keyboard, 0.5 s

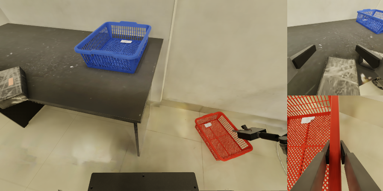R 721 912 443, -24 79 56, 95 9 29, 14. L -684 210 440, 43 47 77, 87 1 -50, 82. Base. Camera 1071, 0 75 67, 100 0 0

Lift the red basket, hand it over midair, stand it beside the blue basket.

R> a15 r12 s17 k3 q5 l1 x14 L> x1
